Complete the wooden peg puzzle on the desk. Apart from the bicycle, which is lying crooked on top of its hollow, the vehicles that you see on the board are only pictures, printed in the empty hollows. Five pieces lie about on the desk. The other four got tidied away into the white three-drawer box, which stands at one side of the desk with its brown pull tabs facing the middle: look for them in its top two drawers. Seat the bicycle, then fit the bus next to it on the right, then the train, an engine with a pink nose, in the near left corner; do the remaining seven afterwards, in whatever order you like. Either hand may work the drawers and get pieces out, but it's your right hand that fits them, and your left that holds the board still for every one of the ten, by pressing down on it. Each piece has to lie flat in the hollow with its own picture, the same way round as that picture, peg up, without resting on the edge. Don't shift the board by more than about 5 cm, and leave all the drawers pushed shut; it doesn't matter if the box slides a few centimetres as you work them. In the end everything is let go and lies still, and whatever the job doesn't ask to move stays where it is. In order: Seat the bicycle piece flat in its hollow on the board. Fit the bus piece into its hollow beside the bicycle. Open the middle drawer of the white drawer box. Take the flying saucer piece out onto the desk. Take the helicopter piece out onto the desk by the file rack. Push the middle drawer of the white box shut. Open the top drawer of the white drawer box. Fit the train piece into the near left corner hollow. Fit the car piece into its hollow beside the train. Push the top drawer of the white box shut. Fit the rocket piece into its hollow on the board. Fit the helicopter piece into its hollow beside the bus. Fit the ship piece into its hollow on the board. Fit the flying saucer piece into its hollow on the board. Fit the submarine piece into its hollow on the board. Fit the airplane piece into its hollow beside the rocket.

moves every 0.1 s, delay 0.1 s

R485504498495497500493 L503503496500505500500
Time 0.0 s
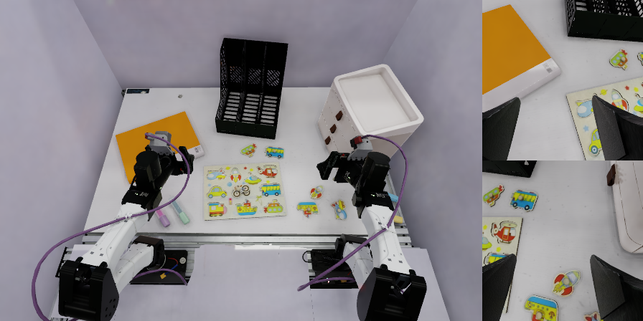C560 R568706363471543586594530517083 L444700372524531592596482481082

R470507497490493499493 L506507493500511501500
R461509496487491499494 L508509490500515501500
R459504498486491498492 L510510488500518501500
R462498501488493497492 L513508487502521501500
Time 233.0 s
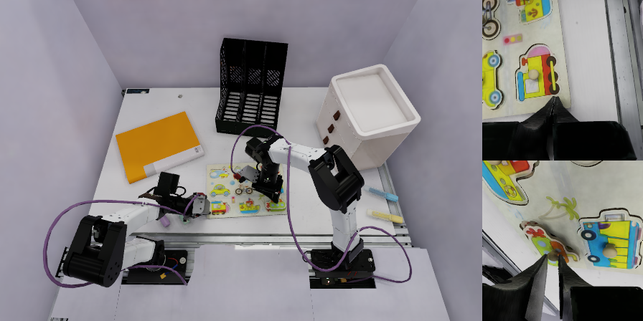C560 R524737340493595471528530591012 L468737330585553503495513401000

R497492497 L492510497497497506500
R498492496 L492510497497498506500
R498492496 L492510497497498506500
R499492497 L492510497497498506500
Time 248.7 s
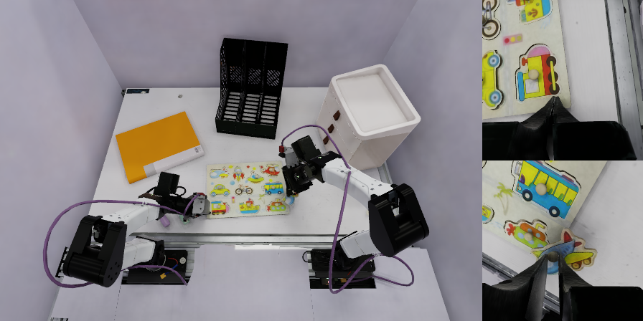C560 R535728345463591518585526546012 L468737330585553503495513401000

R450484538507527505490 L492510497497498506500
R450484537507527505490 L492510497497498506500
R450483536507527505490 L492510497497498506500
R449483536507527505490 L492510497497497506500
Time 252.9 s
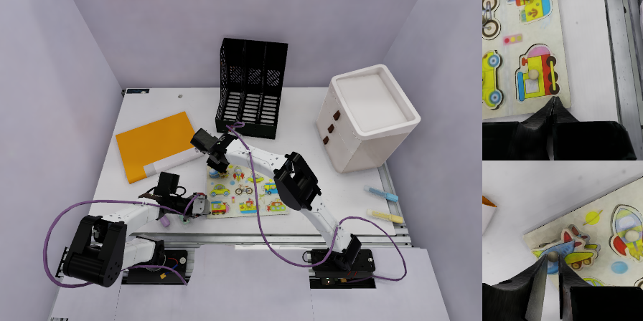C560 R471733376498588547586525457012 L468737330585553503495513401000

R499504499 L492510497498498506500
R497501500 L492510497497498506500
R497501500 L492510497497497506500
R498502499 L492510497497497506500
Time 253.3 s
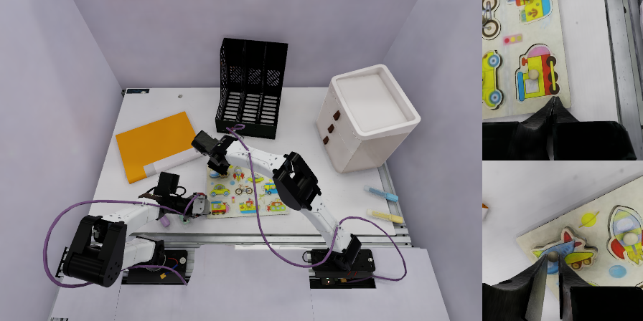C560 R471735375498588547587525457012 L468737330585553503495513401000

R499503499 L492510497497497506500
R500502499 L492510497497498506500
L492510497497498506500
L492510497497498506500
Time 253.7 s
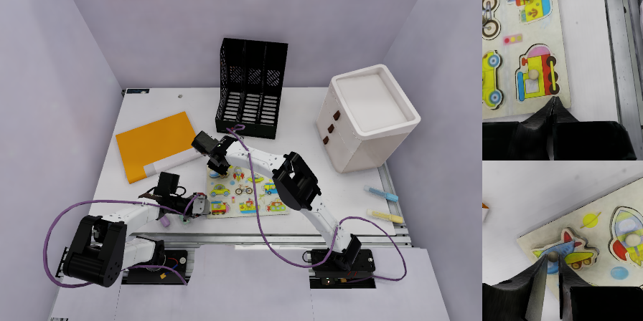C560 R471736376498588548586526457012 L468737330585553503495513401000

L492510497497497506500
L492510497497497506500
L492510497497497506500
L492510497497498506500
L492510497497498506500
L492510497497498506500
L492510497497497506500
L492510497497497506500
L492510497497497506500
L492510497497498506500
L492510497497498506500
L492510497497498506500
L492510497497498506500
L492510497497497506500
R500503499 L492510497497497506500
R501507498499500499490 L492510497497497506500
R501509498 L492510497497498506500
R500509499499500499490 L492510497497498506500
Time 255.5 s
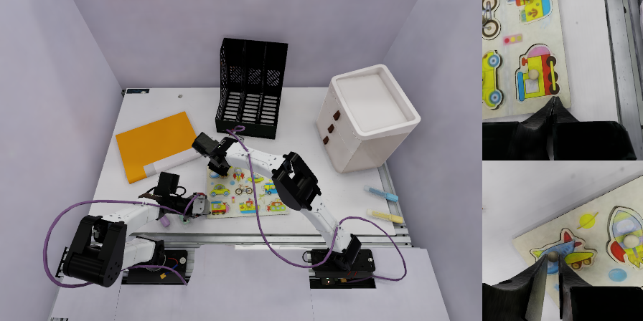C560 R471737375498588547587525457012 L468737330585553503495513401000

R500510499 L492510497497498506500
R501511499 L492510497497497506500
R501511499499500498490 L492510497497497506500
R501509499 L492510497497497506500
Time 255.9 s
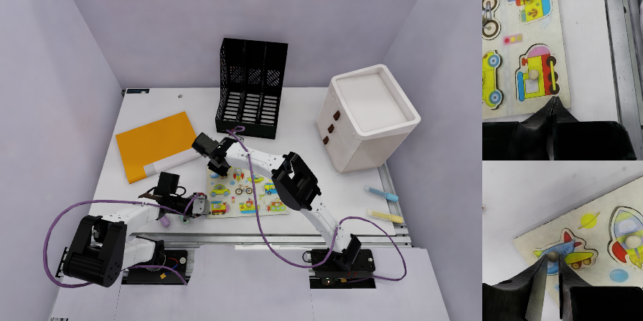C560 R471737375498588547587525457012 L468737330585553503495513401000

R502506499 L492510497497498506500
R502506499 L492510497497498506500
R502506499 L492510497497498506500
R501506499 L492510497497497506500
R501506499 L492510497497497506500
R502506499 L492510497497497506500
R502506498 L492510497497498506500
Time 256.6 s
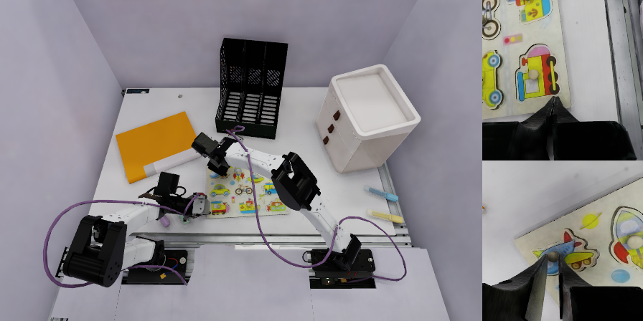C560 R471737375498588547587525457012 L468737330585553503495513401000

R503505498 L492510497497498506500
R503505498 L492510497497498506500
R503505498 L492510497497497506500
R503505498 L492510497497497506500
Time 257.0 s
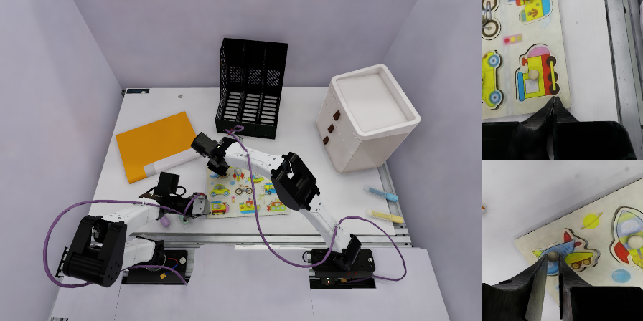C560 R471737375498588547587525457012 L468737330585553503495513401000

R503505498499500499524 L492510497497497506500
R503505498499500499524 L492510497497498506500
R503505498499500499522 L492510497497498506500
R507505496498500497500 L492510497497498506500
R508506496498500497500 L492510497497497506500
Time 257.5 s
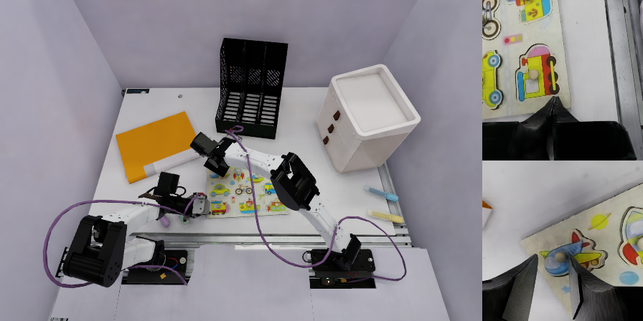C560 R469737376496587549586528457034 L468737330585553503495513401000

R508506496498500497500 L492510497497497506500
R508506496498500497500 L492510497497497506500
R508506496498500497500 L492510497497498506500
R508506496498500497500 L492510497497498506500
R508506496498500497500 L492510497497498506500
R508505496498500497500 L492510497497497506500
R508506496498500497500 L492510497497497506500
R508506496498500497500 L492510497497497506500
R508506496498500497500 L492510498497498506500
R508506496498500497500 L492510497497498506500
R508493496498500497500 L492510497497498506500
R508482496498500497500 L492510497497497506500
R508470496498500497500 L492510497497497506500
R506459497 L492510497497497506500
R514444497502497501500 L490495497497498506500
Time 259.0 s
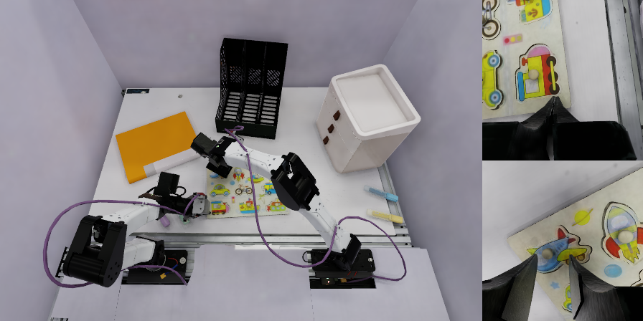C560 R473737373503590544588519456034 L468737330585553503495513401000

R525433495505493502500 L487481497498498506500
R535434492506491502500 L485473498498498506514
R536430493508490504500 L487466500499499503508
R532433498510490506500 L491464501500500500507
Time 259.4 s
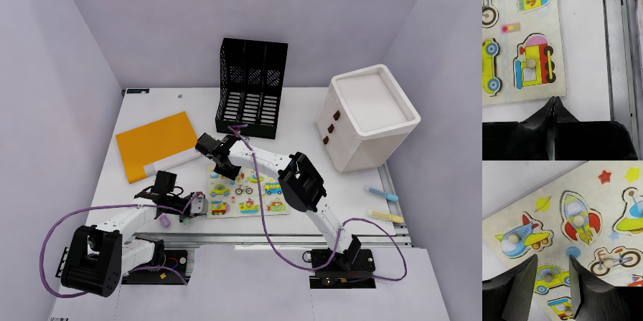C560 R483731367509591540591509460034 L464734329581558504497511401005

R533446501510490505506 L489465498500501499513
R533456502510490505506 L487465497500502498517
R532460503511490505505 L485463498501502497513
R518462509511492507500 L492469498501503496500
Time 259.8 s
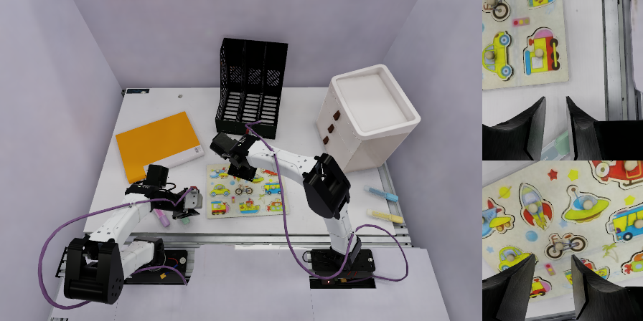C560 R497723360509591540595504469040 L459727330579561505499509400022

R517461509512492508500 L493468495501504496518
R519462509513492508500 L494466494501504495518
R530465503512491506500 L491460497502503494513
R519463508512493507500 L495466499502503494500
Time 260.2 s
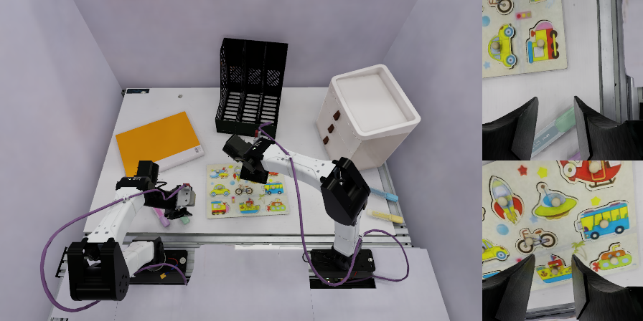C560 R507721356509591541597501477040 L454721329578563505498509400040

R518462510513493507500 L501475497501504494500
R520466508514492507500 L507482496501503493500
R531470502513491504500 L507484499502502493500
R523469507513494506500 L507483503503501494500
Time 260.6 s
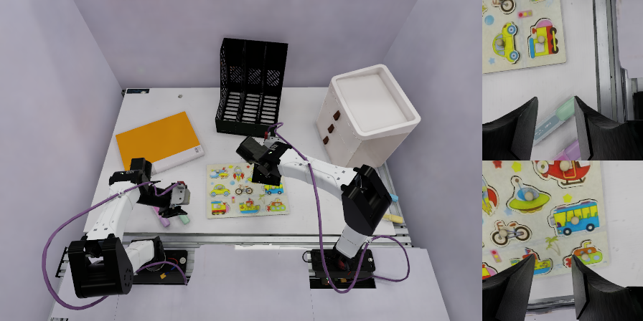C560 R515719353508590543599500483040 L451718328578563503496509400040

R520468510514493507506 L507483504503500494500
R522474508514493506506 L507485505503500494500
R529479504513492504505 L506489504502500495500
R521476507513493505500 L504493501501500496500
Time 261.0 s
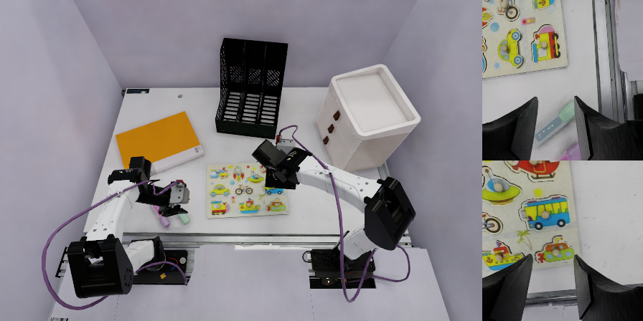C560 R528717349507589545599497490046 L452715329580560503496510401040

R514476510514493506500 L502496501
R510480511513494507500
R511485510512495506500
R508483512512496507500
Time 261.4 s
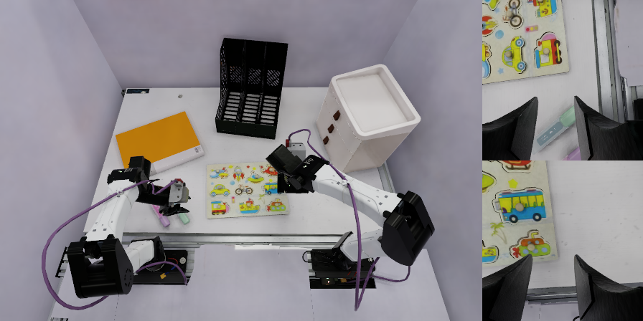C560 R536717345507588548600495496046 L453713329582557503496511401040

R503482513512496508500
R499482514512496508500
R498482514512497508500
R497482514511497508500
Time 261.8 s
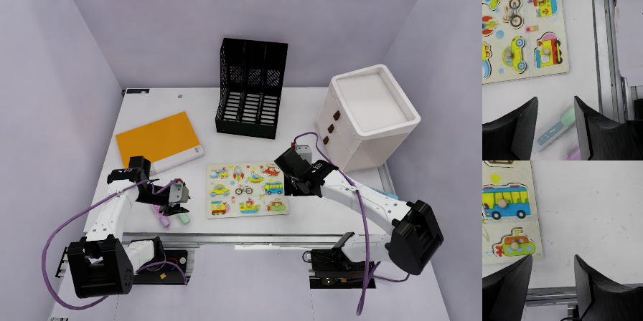C560 R541718344507587549600493499046 L453713329582557503496511401040

R497482514511497509500
R498482514511498509500
R495482514511498509500
R491481515511498510500
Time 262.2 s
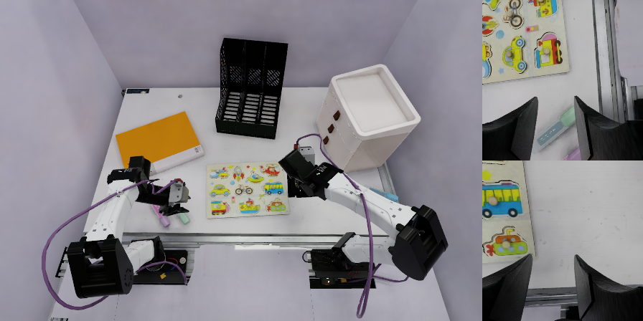C560 R544718343507586550600492501046 L453713329582557503496511401040

R489481516510498510500
R488481516510499510500
R488481515510499510500
R488481515510499510500
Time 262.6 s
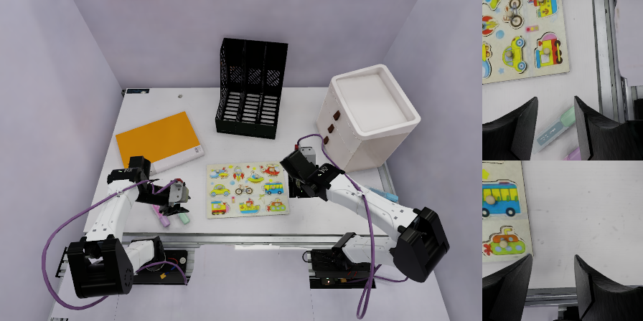C560 R545718343506586551600492502046 L453713329582557503496511401040

R489482514509499509500
R491487512507500507500
R493493508504500504500
R495497505502500502500
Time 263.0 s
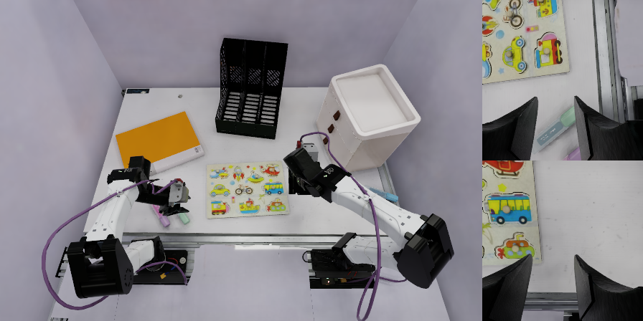C560 R543714346500583556600499502046 L453713329582557503496511401040

R497498503
R498499502
hold
hold
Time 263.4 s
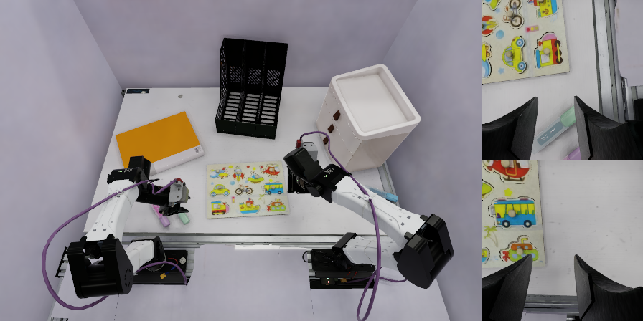C560 R542714347499582558600500502046 L453713329582557503496511401040

hold
hold
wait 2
R500497500
R500497500
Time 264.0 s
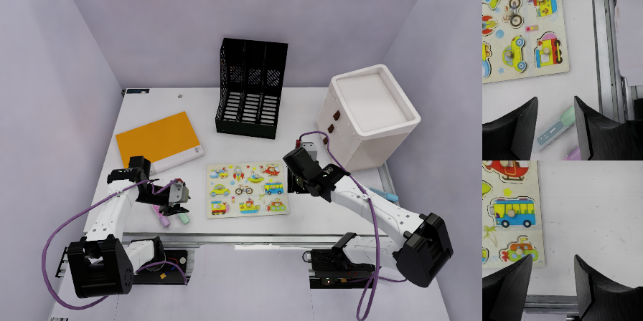C560 R542714347499582557600500502046 L453713329582558503496511401040

hold
hold
hold
hold
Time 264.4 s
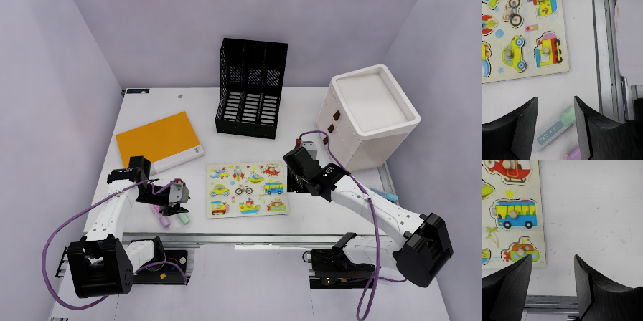C560 R541713347499582558600500502046 L453713329582558503496511401040

hold
hold
hold
hold
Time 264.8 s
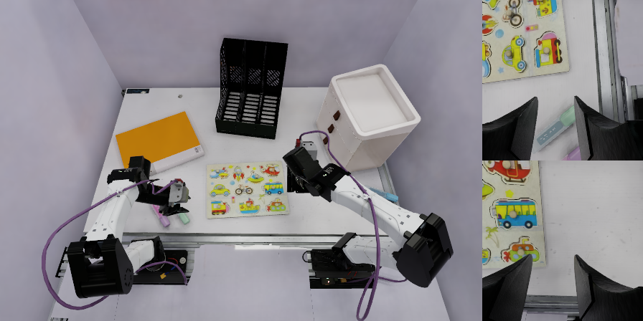C560 R541713347499582558600500502046 L453713329582558503496511401040

done
